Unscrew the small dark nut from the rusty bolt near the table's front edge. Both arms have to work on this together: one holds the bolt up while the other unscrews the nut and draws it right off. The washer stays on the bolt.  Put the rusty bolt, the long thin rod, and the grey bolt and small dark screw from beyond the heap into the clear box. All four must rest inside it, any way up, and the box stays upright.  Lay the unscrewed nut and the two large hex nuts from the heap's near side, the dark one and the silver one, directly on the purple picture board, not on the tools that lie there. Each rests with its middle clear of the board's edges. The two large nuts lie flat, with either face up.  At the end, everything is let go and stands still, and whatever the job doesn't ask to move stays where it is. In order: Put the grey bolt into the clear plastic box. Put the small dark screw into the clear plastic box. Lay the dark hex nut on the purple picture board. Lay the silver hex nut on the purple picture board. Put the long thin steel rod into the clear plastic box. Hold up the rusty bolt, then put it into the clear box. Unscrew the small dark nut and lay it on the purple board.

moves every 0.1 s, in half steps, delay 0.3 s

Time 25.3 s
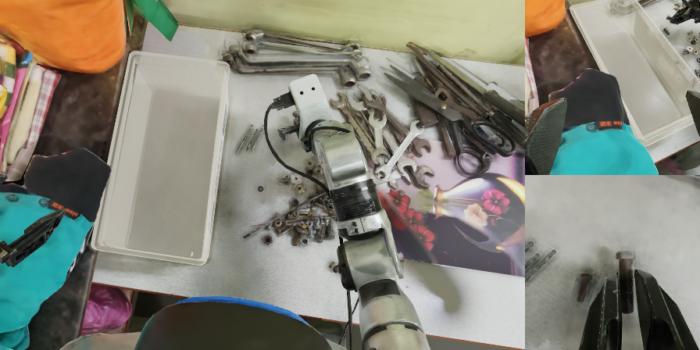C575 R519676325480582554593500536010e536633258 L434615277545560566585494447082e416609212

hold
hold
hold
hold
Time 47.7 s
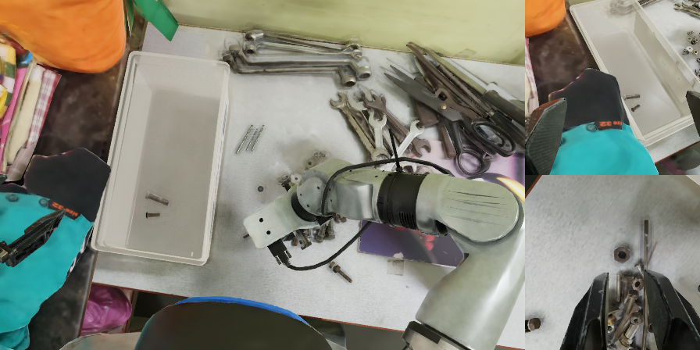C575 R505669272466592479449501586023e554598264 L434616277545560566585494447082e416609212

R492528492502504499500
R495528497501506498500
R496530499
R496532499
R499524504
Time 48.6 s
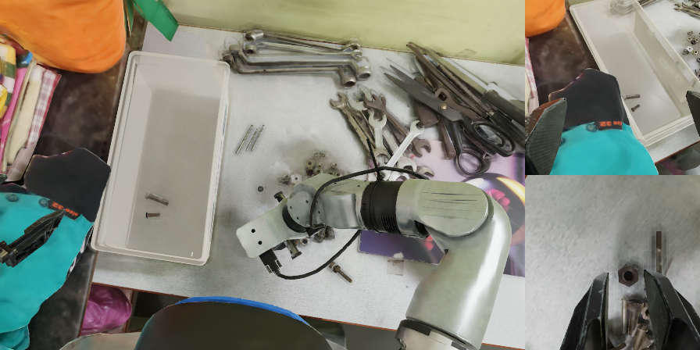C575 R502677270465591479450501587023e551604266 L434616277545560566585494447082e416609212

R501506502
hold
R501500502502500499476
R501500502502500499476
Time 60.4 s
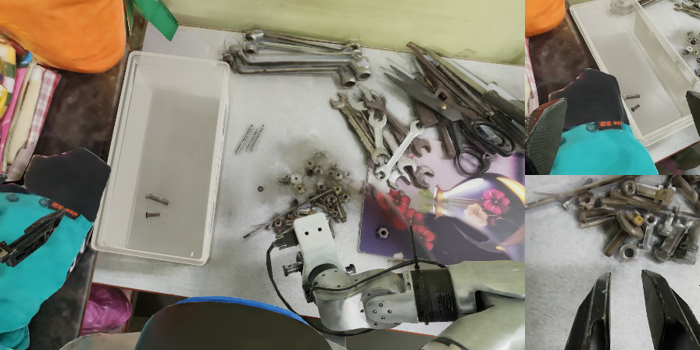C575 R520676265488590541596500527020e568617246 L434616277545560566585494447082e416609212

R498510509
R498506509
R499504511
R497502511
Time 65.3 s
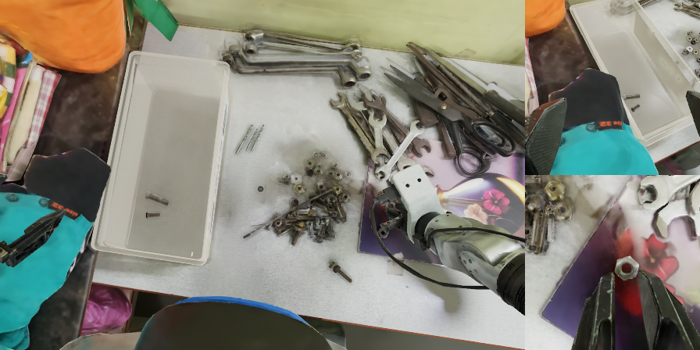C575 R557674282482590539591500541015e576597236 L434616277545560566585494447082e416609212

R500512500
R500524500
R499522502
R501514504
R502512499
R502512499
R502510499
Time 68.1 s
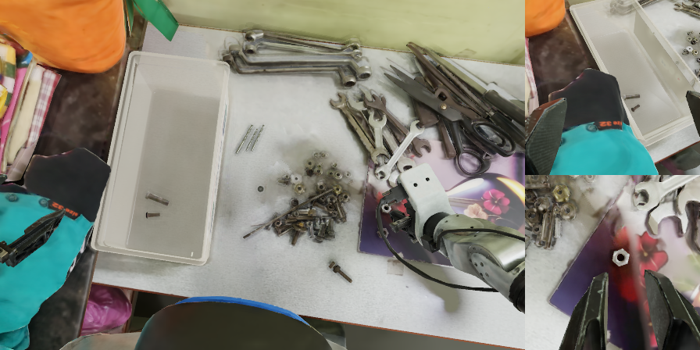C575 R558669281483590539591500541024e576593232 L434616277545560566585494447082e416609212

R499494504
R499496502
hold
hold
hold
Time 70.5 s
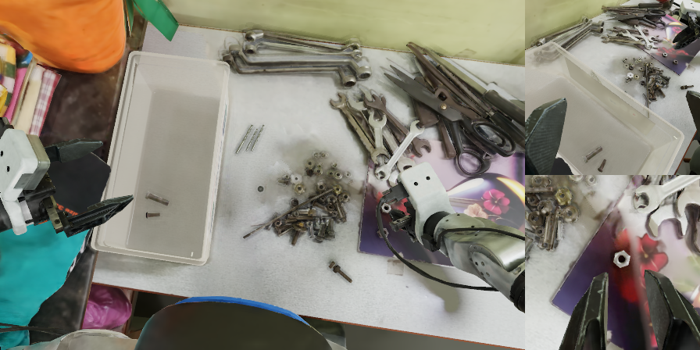C575 R558668281482590539591500541024e576593232 L458617284582541539549484414082e416620230

L568506489505542505500e509492556
L564506484504542507500e511488553
L559506481505542511500e513484553
L553508481506542513500e512478551
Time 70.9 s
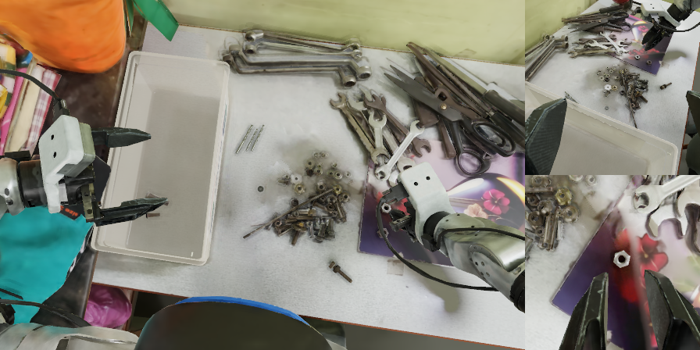C575 R558668281482590539591500541024e576593232 L470617285590539518525487404082e417620241

L548512480506538515500e513476546
L542514480507536517500e514474542
L535512478507534519500e515472539
L528514480508532521500e514468536
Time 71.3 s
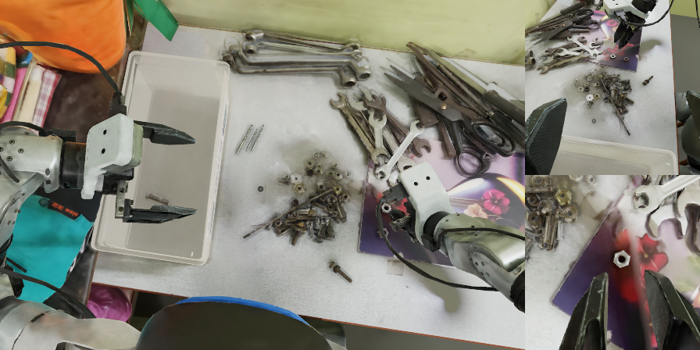C575 R558668281482590539591500541024e576593232 L481617282590543497500493400082e419618250

L522516481508530521500e512466530
L517516485508528521500e511466526
L513516486508524521500e513466523
L507516490508522521500e512466520
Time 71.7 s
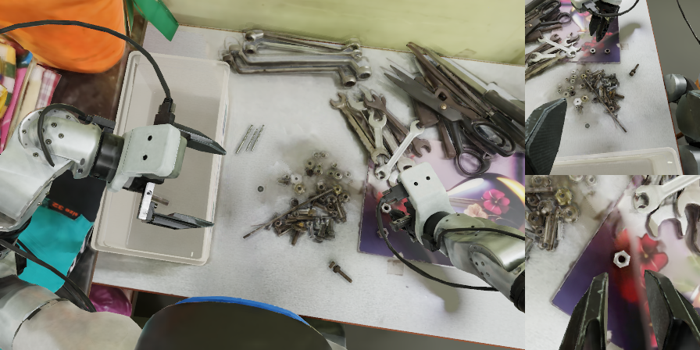C575 R558668281482590539591500541024e576593232 L488618278583553481480497402082e422612257

L504514491508518521500e511468516
L500512494507516519500e510468512
L497512497507514517500e507472509
L495510497507512517500e506474507
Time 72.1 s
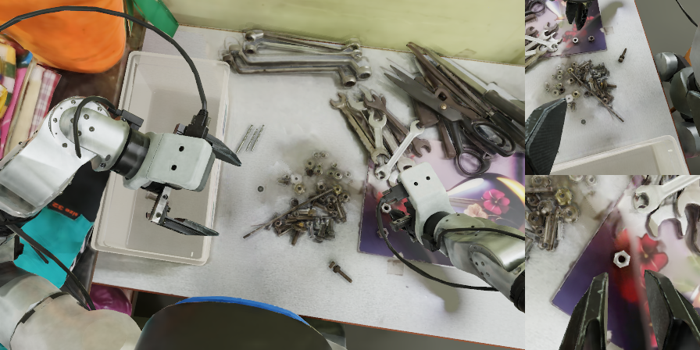C575 R558668281482590539591500541024e576593232 L490620276572564472465498406082e424607262

L494508500506510515500e505476505
L494506502508508512500e505478503
L494504502505506511500e502482501
L494502502504506507500e502484501
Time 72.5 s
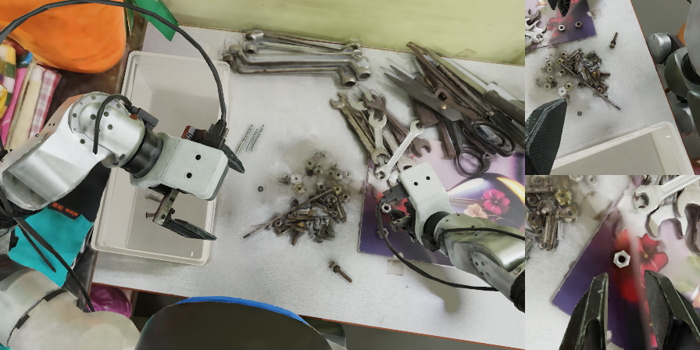C575 R558668281482590539591500541024e576593232 L490622275562572469458497409082e425602263

L495498504505504505500e502488499
L497498503505502503500e502492499
L501494504e502494501
L501494504
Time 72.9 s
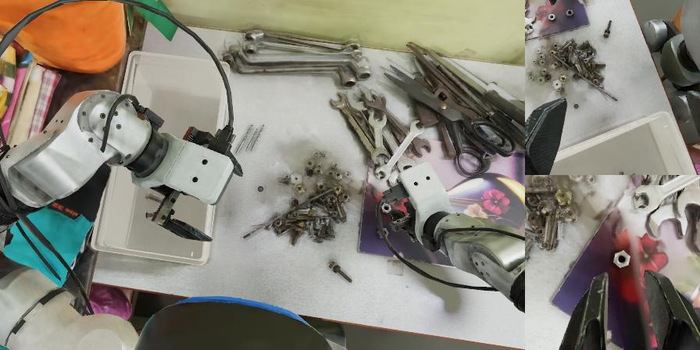C575 R558668281482590539591500541024e576593232 L489624275556576468455496411082e426599264

L501492504
L501492504
L501494502
hold
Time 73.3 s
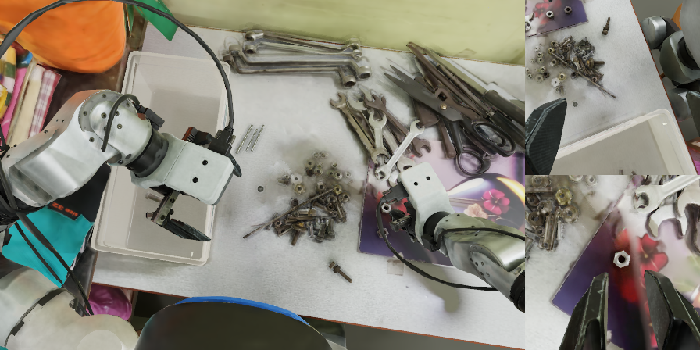C575 R558668281482590539591500541024e576593232 L488624275555577468454496411082e426598264

hold
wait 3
L509510504506516500475
L519520507513530501475
L525528510518540499467
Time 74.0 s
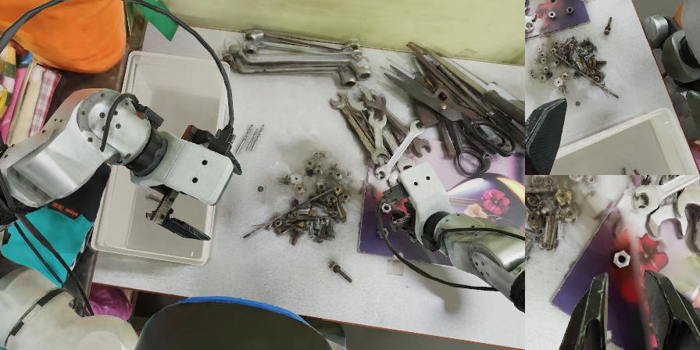C575 R558668281482590539591500541024e576593232 L489623275555577469454497411082e426598264

L524530510519542501478
L524532510519542501470
L522532511519542501479e530504527
L522532511519542501490e531498522
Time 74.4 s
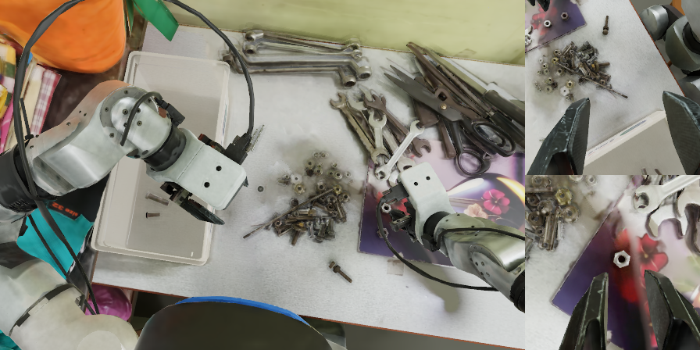C575 R558668281482590539591500541024e576593232 L492626276550579466439504421044e430600268

L523532508519544501500
L524534506517544501500
L523532508519542501500
L521530509519542501500
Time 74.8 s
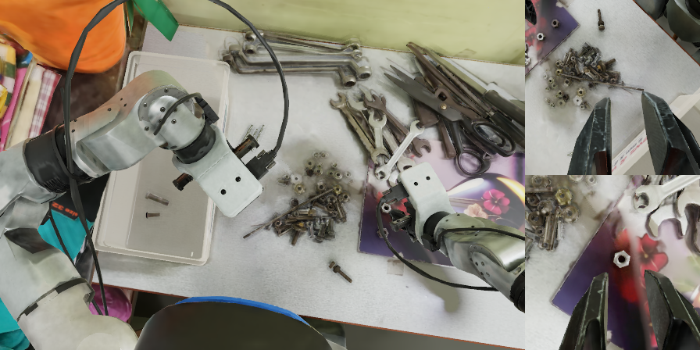C575 R558668281482590539591500541024e576593232 L497631278541583463421513440019e436602273

L521528509519544501500e540490518
L523530508519544501500e542484517
L523530508518544499500
L524534506516544500500
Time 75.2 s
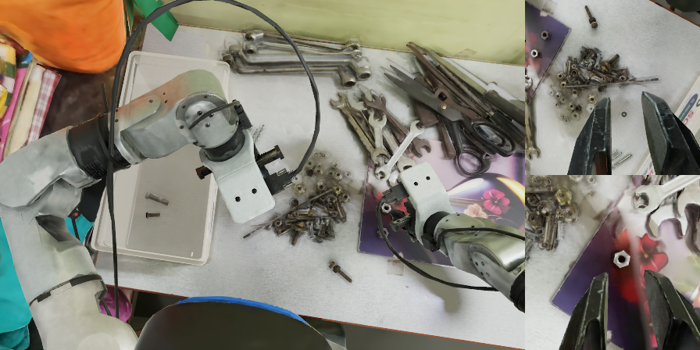C575 R558668281482590539591500541024e576593232 L501636279531588464408518464019e443604277

L523530508518542499500
L519530509519542501500e546494510
L519530507518544499500e546488508
L516532506518544499500
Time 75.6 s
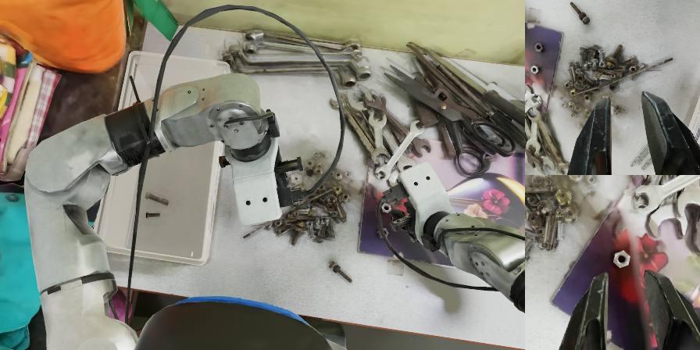C575 R558668281482590539591500541024e576593232 L506641281522592467403521491019e451603280

L518534503516544500500
L517532508519544501500
L517532508519544501500e549496499
L514534506518542499500e545492498
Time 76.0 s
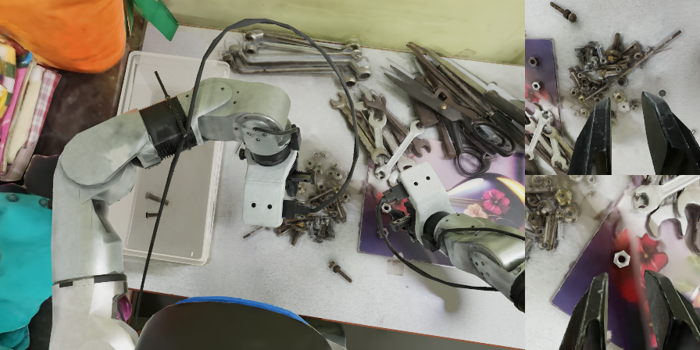C575 R558668281482590539591500541024e576593232 L509647282515595473404520519019e460603281

L510534506517542501500
L509536504517544501500
L510534506519544501500
L510534507519544501500
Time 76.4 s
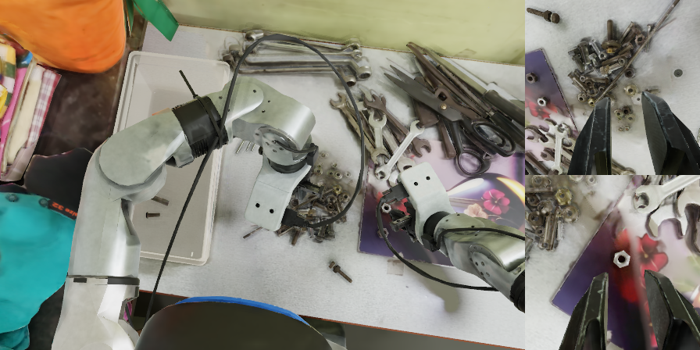C575 R558668281482590539591500541024e576593232 L513652284509598482413517546019e468603281

L512534507518544499500
L510532506516540500500
L506528507515534502500
L505522505513528503500
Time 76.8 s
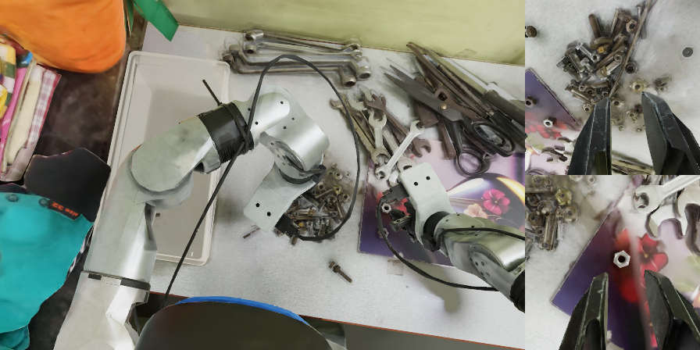C575 R558668281482590539591500541024e576593232 L515659284505599491428510568019e475606280

L502512501509518502500
L502510501506516500500e506490498
L505512496506518498500e508486498
L504516501509520502500
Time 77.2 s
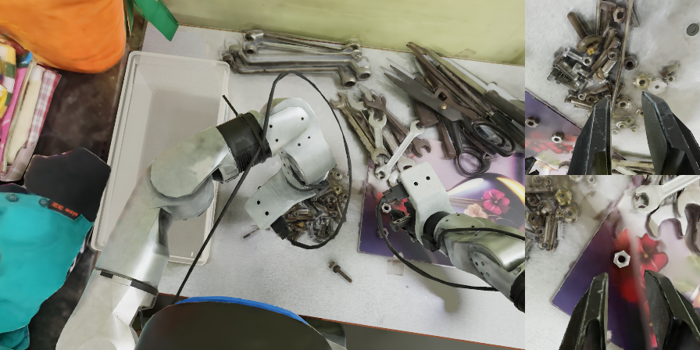C575 R558668281482590539591500541024e576593232 L517663285504600498441504581019e479609278

L506518498509520502500
L505516503509520502500
L504508499507514502500
L503504497502510501500
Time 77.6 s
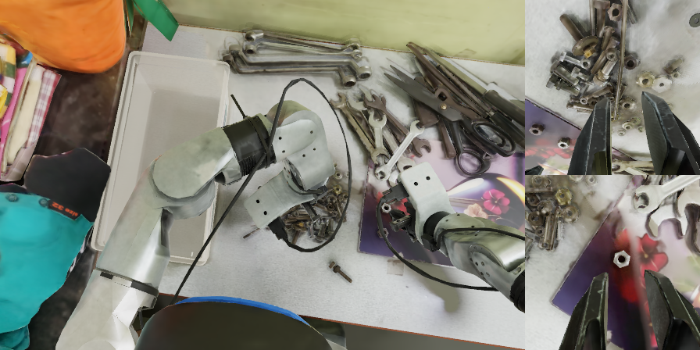C575 R558668281482590539591500541024e576593232 L518665285505600501449502586019e480608278

L500502494e502490499
L500502494
L501502496
L502502491
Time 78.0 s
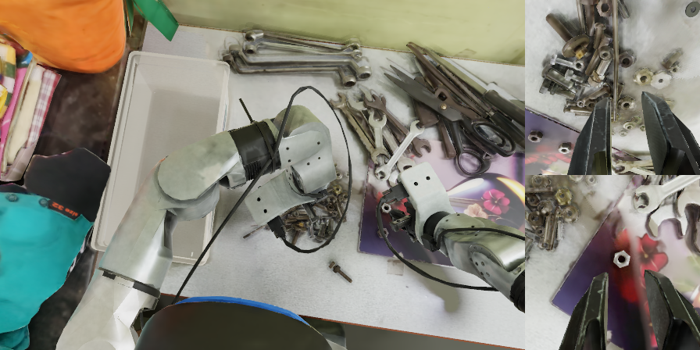C575 R558668281482590539591500541024e576593232 L518667286505600504454499589019e481608277

L501500496
L501500496
hold
hold
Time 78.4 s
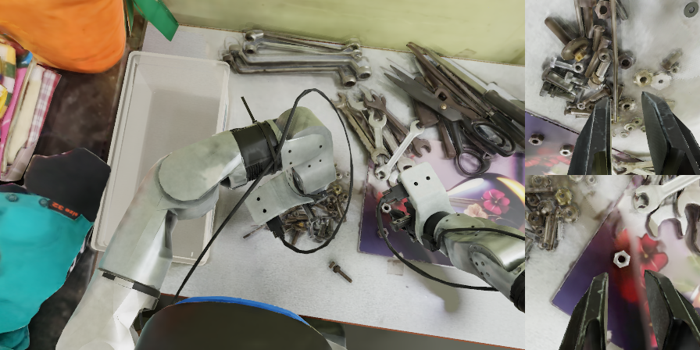C575 R558668281482590539591500541024e576593232 L518667286504600504455498589019e481607277

hold
hold
L506520500500500500491
L513538503500500500491
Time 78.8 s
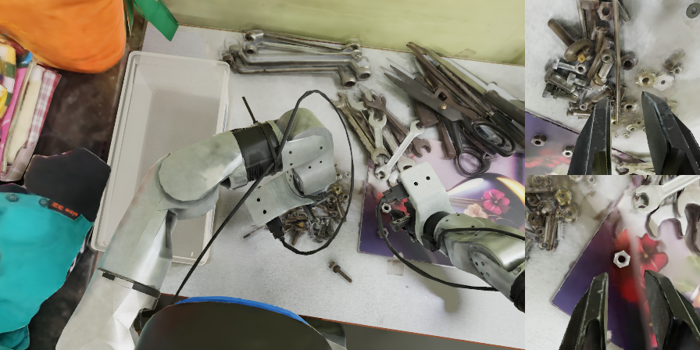C575 R558668281482590539591500541024e576593232 L518667285504600504456498590019e482607277

L509546510504498501495
L498544515505496503500
L495536512
L496530509
L494522510
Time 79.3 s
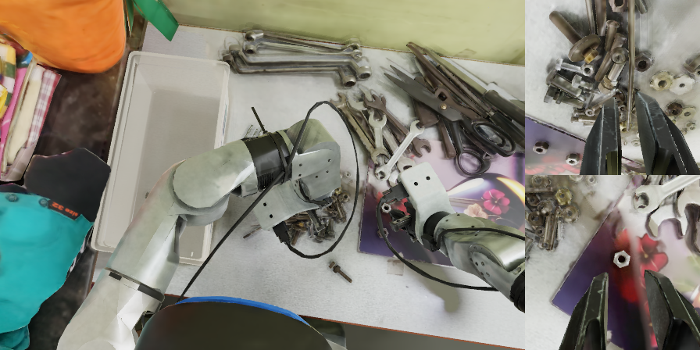C575 R558668281482590539591500541024e576593232 L520672284505600502457500590010e484610276

L493516506
L493516506
L493514504
L490514503503498503491
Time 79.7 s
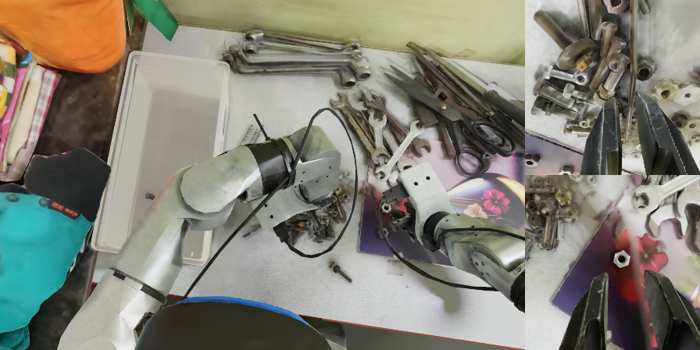C575 R558668281482590539591500541024e576593232 L521676285506600503456500590010e485611275

L491514496499500502491
L493514491e500500500
L494512493
L492512492
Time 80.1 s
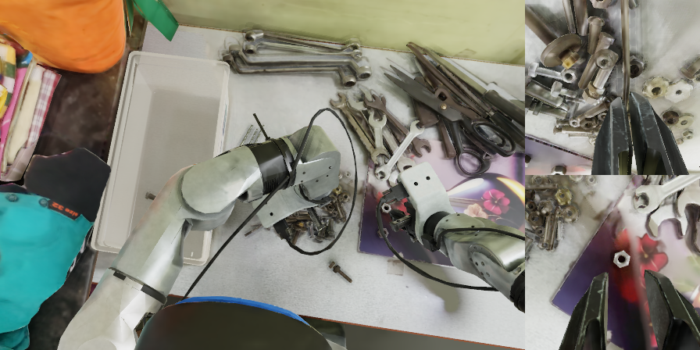C575 R558668281482590539591500541024e576593232 L521676287505600506455497589001e486611275

L493510491
L492504492
L493498491
L494474493
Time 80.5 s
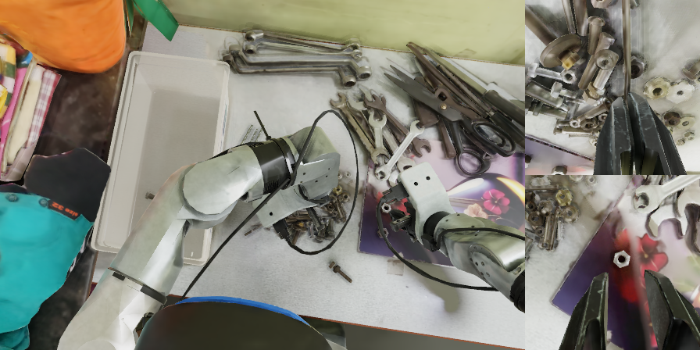C575 R558668281482590539591500541024e576593232 L521676287506600505456498590000e485610275

L495452497
L496462499
L496484495
L497498497
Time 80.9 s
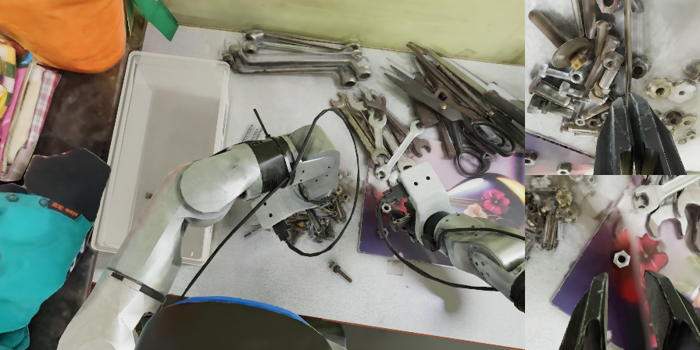C575 R558668281482590539591500541024e576593232 L520674286505600504456499590000e485610275

hold
L497500503
L497500503
L497500503
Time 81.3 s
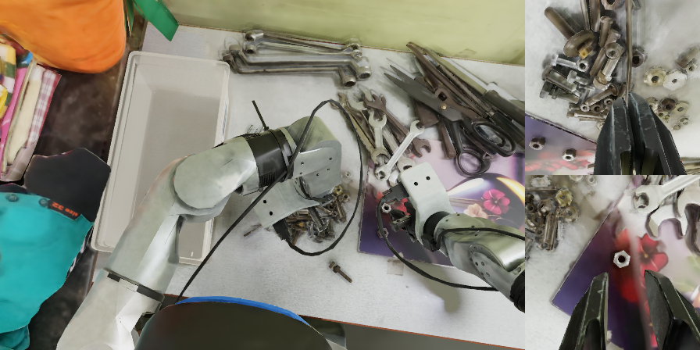C575 R558668281482590539591500541024e576593232 L520670285505600503456499590000e484607276

L497500503
hold
hold
hold
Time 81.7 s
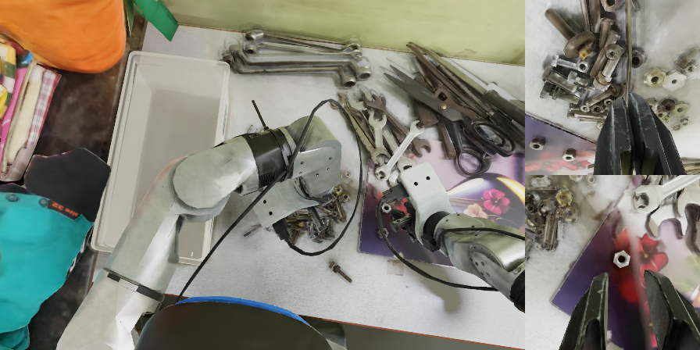C575 R558668281482590539591500541024e576593232 L520670285505600503456499590000e484607276

hold
L496512501500500500514
L495524504500502500510
L496532507502502499506
L498536509
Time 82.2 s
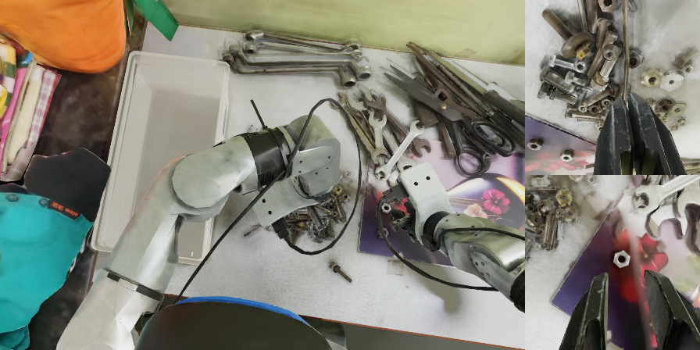C575 R558668281482590539591500541024e576593232 L520671285505600503456500590004e484608276

L501532504
L502526506
L502518506
L502514506
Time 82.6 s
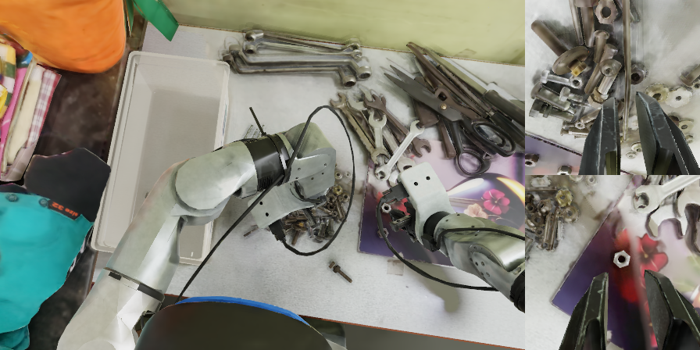C575 R558668281482590539591500541024e576593232 L519676285505600502456500590011e484610276

L501508504
L501504504
L501502502502500501490
L501502502502502501490
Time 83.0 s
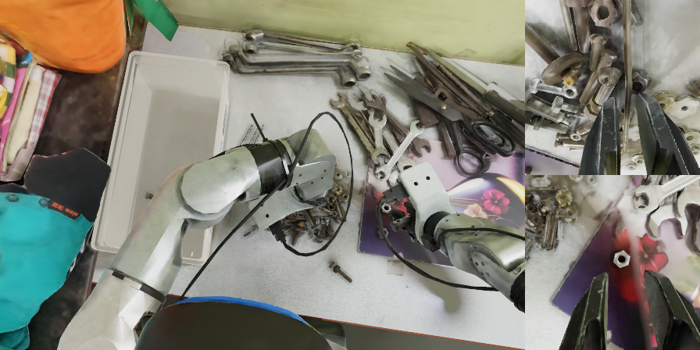C575 R558668281482590539591500541024e576593232 L519679286505600503456500590011e485612275

hold
hold
hold
L500494500
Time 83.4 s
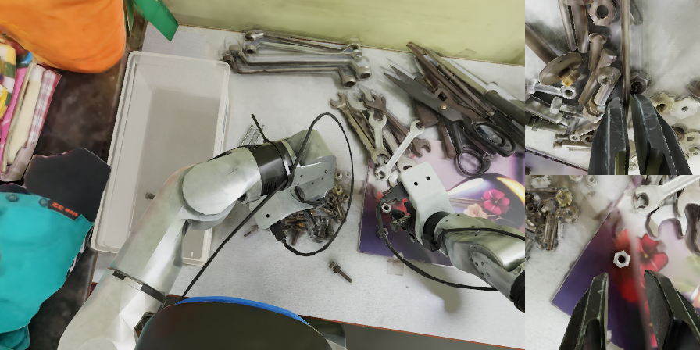C575 R558668281482590539591500541024e576593232 L519679286505600503456499590004e485612275

L498488501
L500464500
L501444498
L503456495
L502478491
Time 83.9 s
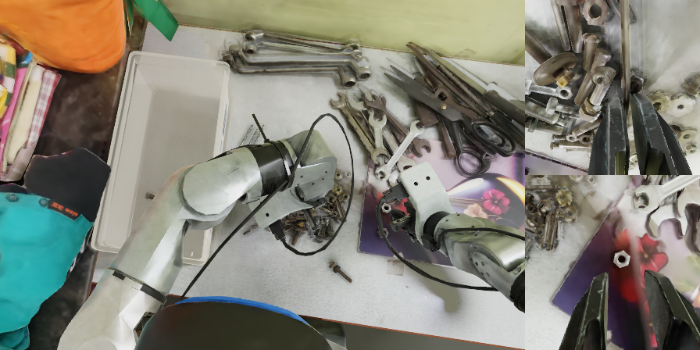C575 R558668281482590539591500541024e576593232 L519678287504600505457497590004e485611275

L502492493
L503494495
L501494498
L501494498
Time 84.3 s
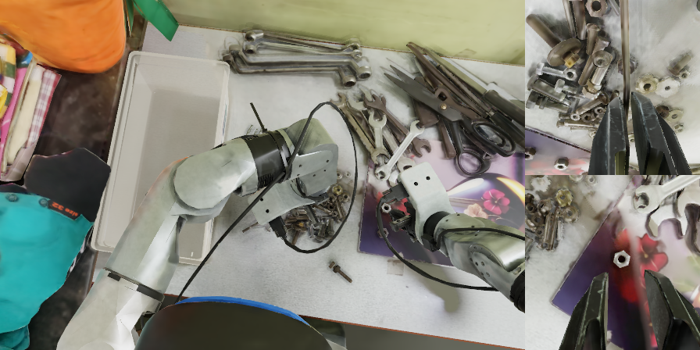C575 R558668281482590539591500541024e576593232 L519672287504600505457498590004e484608276

L501494498
hold
hold
hold
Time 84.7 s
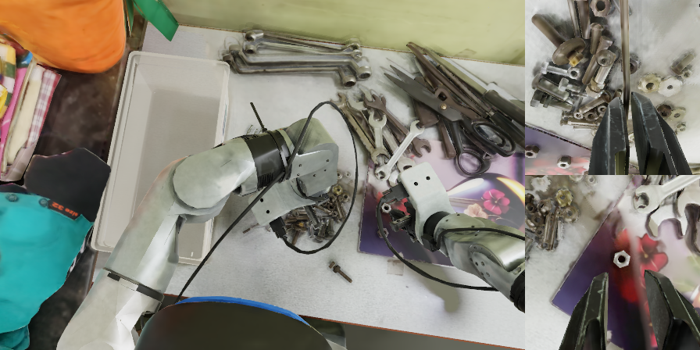C575 R558668281482590539591500541024e576593232 L519672286505600504457498590004e484608276

hold
L504454505500484500497
L505408509500468500497
L508380506496458499497
L506378500493456498497
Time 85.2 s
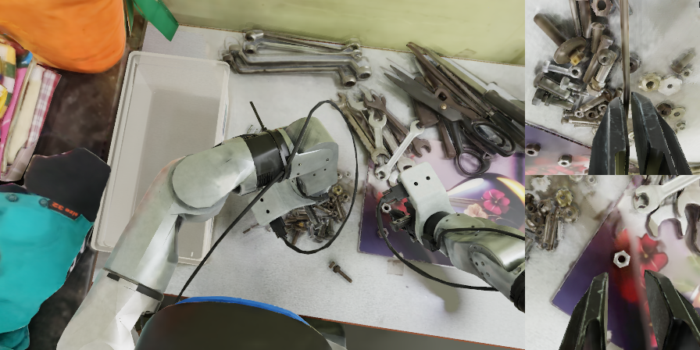C575 R558668281482590539591500541024e576593232 L519671287504600505456498590004e484607276

L487398504493454498497
L465418508493452498497
L442456508494458500497
L431482507494464500497
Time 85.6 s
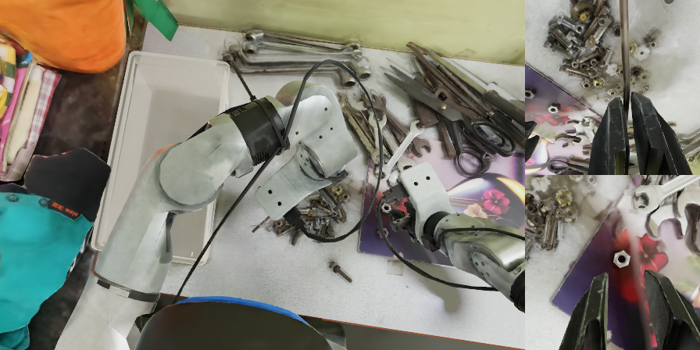C575 R558668281482590539591500541024e576593232 L520650290503600508437496578004e482597277

L433498506496470501497
L434500508498472501497
L432500511498472501497
L425502515498472501497
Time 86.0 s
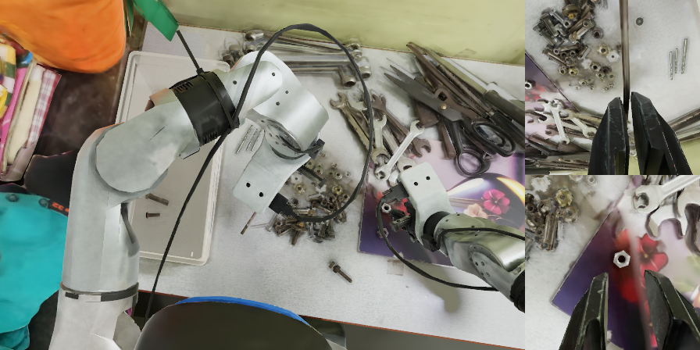C575 R558668281482590539591500541024e576593232 L509641293502600507419498559004e469588279

L455502508498482501497
L453502509500482500497
L441502512500478500497
L426502517499472498497
